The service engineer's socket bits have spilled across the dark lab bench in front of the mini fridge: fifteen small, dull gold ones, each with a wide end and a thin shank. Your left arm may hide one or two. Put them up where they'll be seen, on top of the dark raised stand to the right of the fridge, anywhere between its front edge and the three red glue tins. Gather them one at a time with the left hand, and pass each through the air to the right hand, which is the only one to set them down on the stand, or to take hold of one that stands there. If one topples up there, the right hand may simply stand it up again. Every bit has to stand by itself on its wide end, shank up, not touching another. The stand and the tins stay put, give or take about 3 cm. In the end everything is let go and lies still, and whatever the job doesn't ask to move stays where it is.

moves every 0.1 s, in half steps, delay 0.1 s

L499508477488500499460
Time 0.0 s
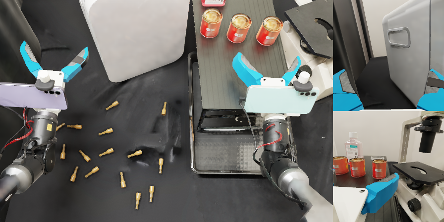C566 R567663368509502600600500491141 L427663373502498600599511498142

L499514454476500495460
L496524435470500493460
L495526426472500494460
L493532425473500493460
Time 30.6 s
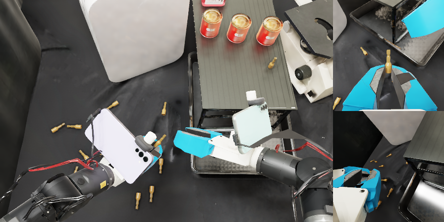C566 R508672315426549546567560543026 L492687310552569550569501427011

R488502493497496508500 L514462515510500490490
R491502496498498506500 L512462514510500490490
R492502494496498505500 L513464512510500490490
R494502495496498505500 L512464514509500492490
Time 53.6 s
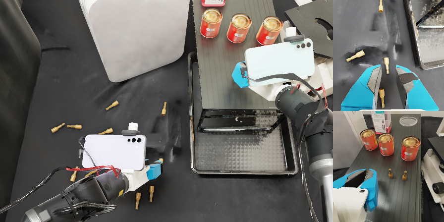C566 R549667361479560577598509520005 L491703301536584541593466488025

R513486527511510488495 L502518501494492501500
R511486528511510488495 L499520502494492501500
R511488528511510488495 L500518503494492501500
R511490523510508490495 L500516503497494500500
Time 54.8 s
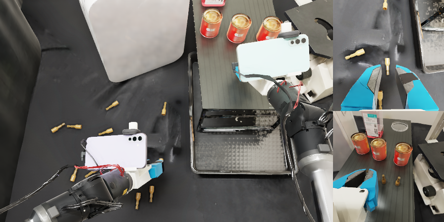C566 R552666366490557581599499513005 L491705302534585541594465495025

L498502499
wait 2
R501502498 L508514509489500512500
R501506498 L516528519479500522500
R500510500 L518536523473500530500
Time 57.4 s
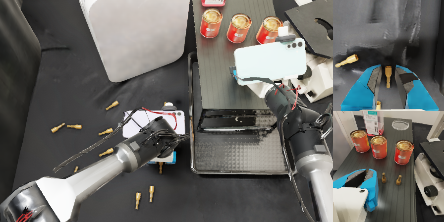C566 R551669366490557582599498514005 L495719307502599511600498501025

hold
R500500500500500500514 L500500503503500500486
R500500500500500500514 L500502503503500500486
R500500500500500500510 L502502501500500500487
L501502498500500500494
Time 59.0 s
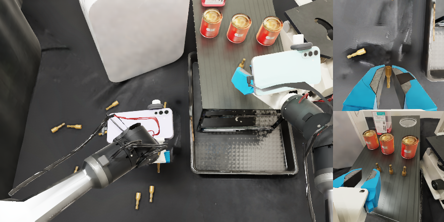C566 R549665355475558577597512522026 L494704305514597520599485505011

R457496443494486518500 L497420510520490470490
R460496450495488514500 L497430510517490473490
R453496446495486514500 L500424513520490470490
R451498439494486515500 L502420514519488467490
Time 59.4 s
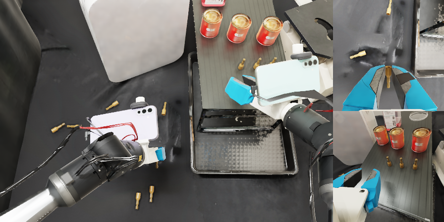C566 R544665348466558574594521527026 L492694306525592530596472507011

R444502431493484520500 L504424518521488461490
R438504429493484520500 L511430523522486457490
R435504430493484520500 L521456528523488455490
R434504431491484518500 L528476533523488455490
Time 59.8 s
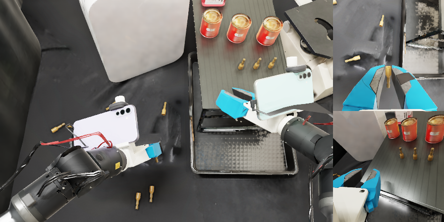C566 R536666339456557569590531532026 L492684308539583541588454509011

R434504431491484518500 L525484526493456445490
R433504433491482518500 L519480519464426434490
R430506433492482521500 L512474514442404424490
R428506432492482521500 L509476512434396421490
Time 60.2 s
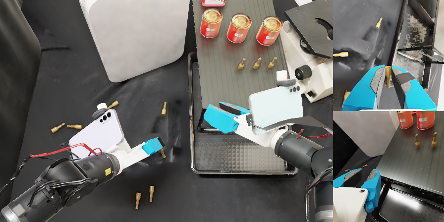C566 R528668330447556563584540536026 L495685311548574547568435534011

R427506434492480521500 L508478509431394422490
R428506436490480520500 L508480509436400425490
R444500451494484515500 L507480508456428445490
R449500458494486515500 L506480509463438453490
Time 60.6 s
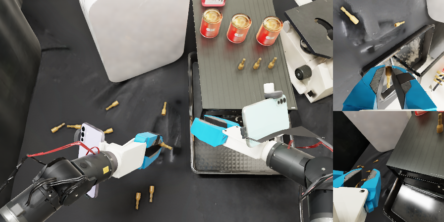C566 R519671322437553557577550539026 L495684312547574547509443581011

R453498463495486514500 L507478510468444456490
R455498464494486515500 L507478510469446457490
R459498465493486512500 L506478509474452461490
R467498471494488511500 L506478509484466471490
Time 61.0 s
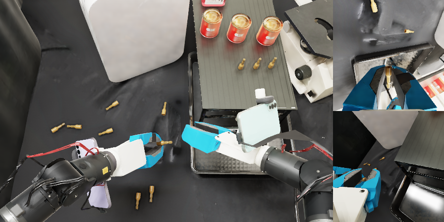C566 R513672318432551553573555541026 L495684312547575547473462588011

R469500475494488511500 L507478510484468471490
R469502477493488510500 L506478512483466470490
R469504477492488511500 L506478512479460467490
R469504477492488511500 L507478510476458465490
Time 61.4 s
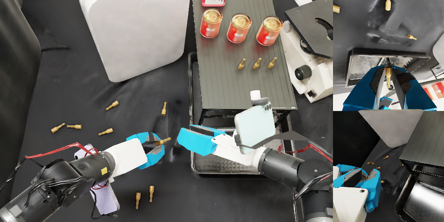C566 R510673317428549549569558543026 L494684312547575547452477585011

R469502477492488511500 L507478510476456465490
R474500478493490510500 L506478509486468472490
R480498480494492508500 L506478509494482481490
R483498483495494506500 L506480509503492490490
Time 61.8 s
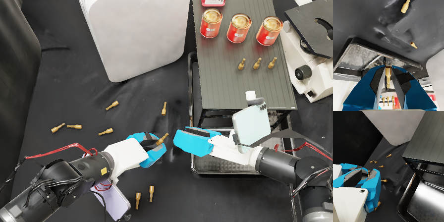C566 R508674316425548546566561544026 L494684313547575547433496574011

R485498484495494506500 L507478510506498492490
R486498485496494505500 L507478510506498495490
R486498485496494505500 L507478510506500495490
R490498487496496505500 L506480509506500495490
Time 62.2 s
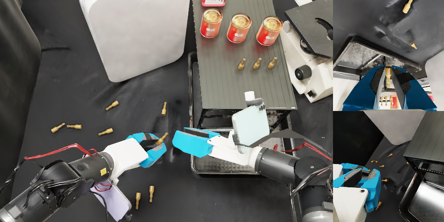C566 R507674315424548545565562544026 L494683313547574547431498573011

R493498490 L504484508505500496490
R496498495 L502490504
hold
hold
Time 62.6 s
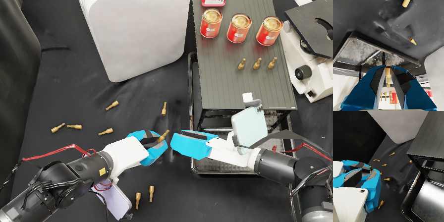C566 R506673314423547543563563544026 L495681314549572549431497573011

hold
R480510510
R460518517
R457524525
R466526529
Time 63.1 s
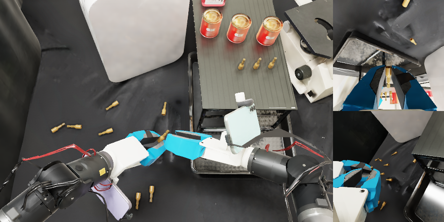C566 R501675314422546541562565545026 L495681314549572549431497573011

R485516524504504498494
R497510518504504498494
R503504510
R504504508
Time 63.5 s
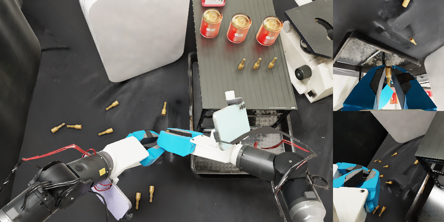C566 R497677316422546542562565544021 L495681314549572549431497573011

R505504506
R505504506
R504502505501500498494
R502502504501500498494
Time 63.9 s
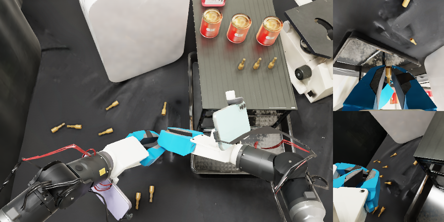C566 R498677317422546543563564544019 L495681314549572549431497573011

hold
hold
hold
hold
R502498501500500500484
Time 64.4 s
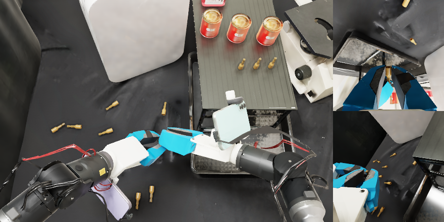C566 R498678317423546543563564544015 L495681314549572549431497573011

R502498501500500500484
R500498500500500500495
R500498500500500500495
R500498500500500500495
L500502500500500500516
L500500500500500500516
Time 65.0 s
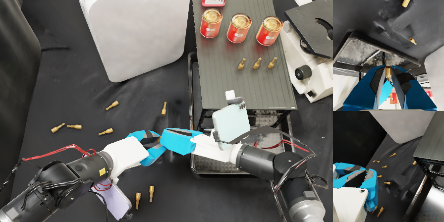C566 R498678317423546543563564545005 L495681314549572549431497573012

L500500500500500500512
hold
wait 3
R508492499 L492488491
R517484497 L483476483
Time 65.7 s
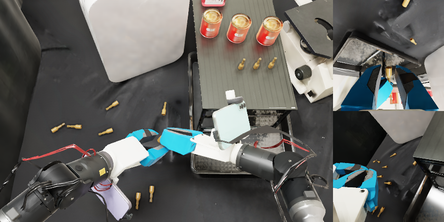C566 R498677317423546543563564544005 L495681314549572549431497573025

R528472513506506492495 L465478474488492503500
R531464525511512486495 L453486470477484508500
R539460539514516481495 L437502471470480510500
R546464549514520481495 L426514472470478513500
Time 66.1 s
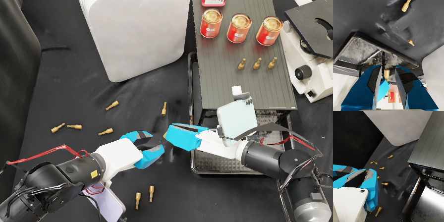C566 R502674320427549547568560543005 L490676310546575547429500570025

R548472550513518482495 L420526473473480513500
R548474550513516482495 L423530470476482509500
R548476550512514484495 L424532471478484509500
R551476552512516484495 L430534470480486507500
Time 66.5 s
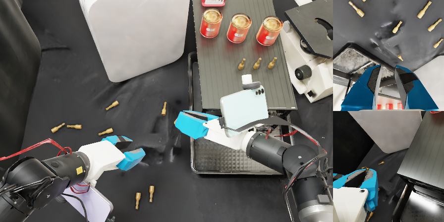C566 R509669327436553555576550541005 L477679308536583542421503561025

R552480554510516483495 L431540469478486509500
R554486558507516483495 L431544466478486509500
R556490559507516483495 L431546466480488507500
R556492559509516484495 L432546467480488507500
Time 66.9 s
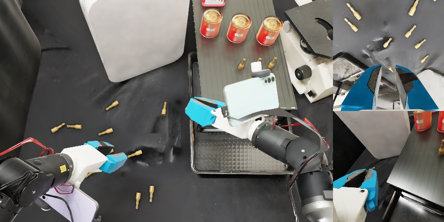C566 R516666335444555562583541538005 L466683305528588538415504553025

R558492560509516484495 L434546468481488506500
R556490562509516484495 L435546470481488506500
R556490562509516484495 L437546468484488505500
R556490562510516483495 L439548468485488506500
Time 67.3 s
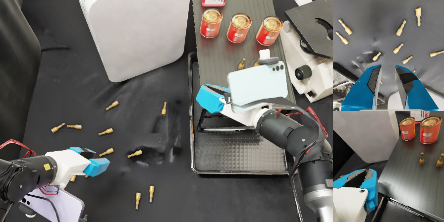C566 R523664343453557568588532534005 L454689303522592533411505546025

R558494563509516482495 L439548468485486506500
R558494563510516480495 L441550469485486506500
R555496563510518480495 L438552469484484508500
R550496560510518480495 L441550472483486510500
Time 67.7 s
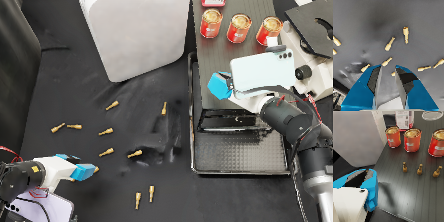C566 R532664352464559573593522528005 L443695300516594530407504538025

R537496545509512484495 L458538476485490506500
R529496539508512486495 L464536478484490508500
R523496537510510487495 L469540477481490509500
R520494537510510487495 L469542477480490507500
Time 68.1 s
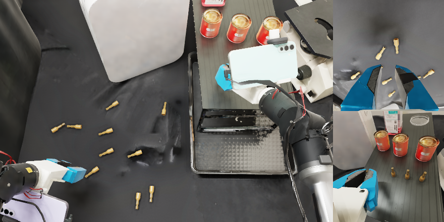C566 R537665358475560576597513522005 L437699299511595528405501532025

R521492535510510487495 L474538478481488506500
R517490527510508490495 L480532480482490504500
R512490524509506492495 L485532479482490504500
R508492523509506492495 L487530480484490505500
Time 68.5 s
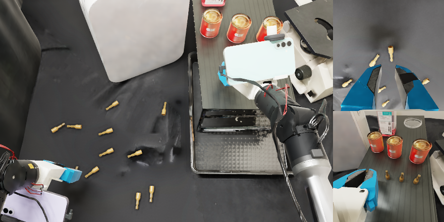C566 R540666362482559578598507518005 L433703298506597522404500527025

R506496522508506489495 L489530482482490507500
R505494524508506489495 L489530482482490507500
R505494521510506490495 L490528483484490505500
R503490517509504494495 L494520485488492503500
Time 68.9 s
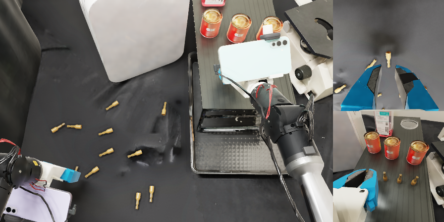C566 R541667364487559580599502514005 L431706297502599517402499522025

R500488513508502496495 L497514488490496503500
R501492508505500496495 L500510490493498502500
R498494506 L500510490493500502500
R498492506 L500508490494500501500
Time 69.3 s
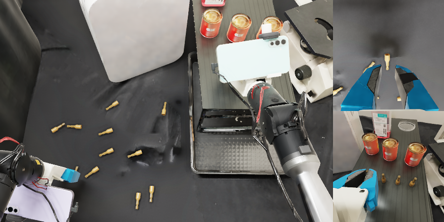C566 R541667365490558581599500512005 L430707296501599515402498520025

R498492506 L500508490493500500500
R498492506 L500508490
R499494504 L499504494
R499498502 L501502496
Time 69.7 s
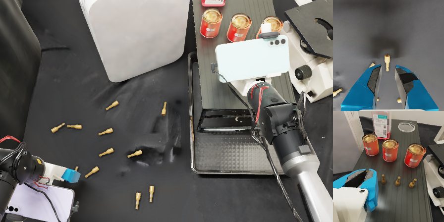C566 R541666365490557581599499513005 L430708296500599513402498520025

R499498502 L501502496
hold
hold
hold
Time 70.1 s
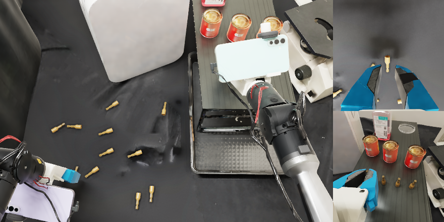C566 R541666366490557582599499513005 L430708296500599513402498520025

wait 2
R500508500 L500518500494500501500
R500514500 L500532497489500502500
R500518503 L500538500486500502500
R502518501 L502534501489500502500
R500516500 L501528506494500501500
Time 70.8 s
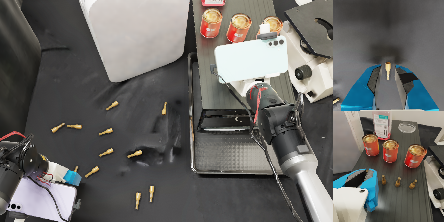C566 R541667366490557582599498513005 L430713294499600504402499520025

R500512500 L500524510497500500500
R500510500 L500522510
R500510500 L501522506497500500500
R500510500 L501522506
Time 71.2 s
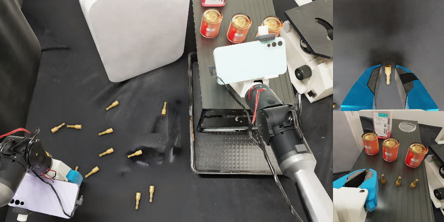C566 R541669366490557582599498513005 L430716294499600501402499520025

R500510500 L500522503497500500500
R501508498 L501516506
R501506498 L502510504
R501504498 L502506504
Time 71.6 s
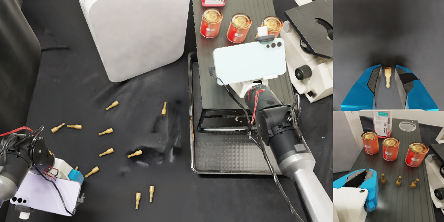C566 R541669366490557582599498513005 L430718295499600499402499520025

L500504503
R501504498 L500504503
L500504503
L500502503
hold
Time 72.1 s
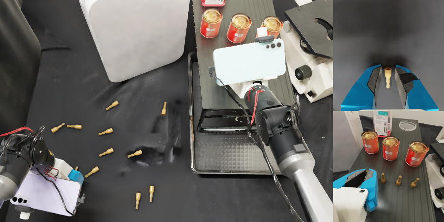C566 R541670366490557582599498513005 L430719294499600499402499520025

hold
hold
hold
R500500500499500502514 L500502500500500500486
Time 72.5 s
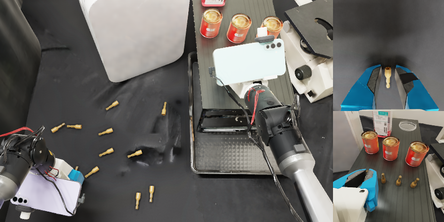C566 R541670366490557582599498513005 L430719295499600499402499520025

R500500500499500502514 L500504500500500500486
R498502499500500500510 L500502500500500500487
L500502500500500500494
L500500500
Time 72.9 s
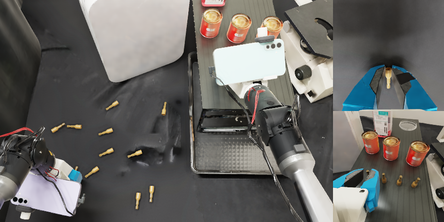C566 R541670366490557582599499513018 L430719295499600499402499520011

hold
hold
R502484484 L500484500
R505472466 L500466500
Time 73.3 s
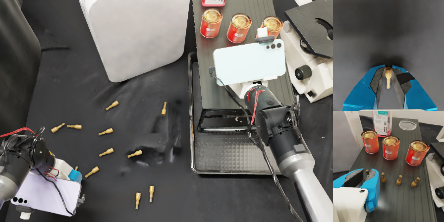C566 R541670366490557582599499513018 L430719295499600499402499520011

R502468450497492510500 L511448506510508493490
R498470439493486520500 L521436505519516484490
R486478435489482524509 L541432508525522479490
R472486434489480524509 L560432510527524477490
